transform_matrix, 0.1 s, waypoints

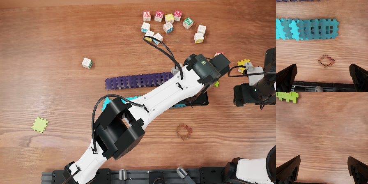R 252 -327 94, 0 0 -100, 3 -100 0, 80. L 246 -101 119, -2 3 -100, 3 -100 -3, 79. Camera 34 33 887, 31 2 -95, -2 -100 -3
right matrix: 1.000 0.027 0.002 0.252 0.027 -1.000 0.001 -0.327 0.002 -0.001 -1.000 0.094; gripper: 0.080
left matrix: 0.999 0.033 -0.020 0.246 0.034 -0.999 0.033 -0.101 -0.019 -0.034 -0.999 0.119; gripper: 0.079

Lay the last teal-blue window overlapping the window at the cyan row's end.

right matrix: 1.000 0.022 0.003 0.253 0.022 -1.000 0.003 -0.326 0.003 -0.002 -1.000 0.093
left matrix: 1.000 0.023 -0.014 0.245 0.023 -1.000 0.011 -0.099 -0.013 -0.011 -1.000 0.128; gripper: 0.080
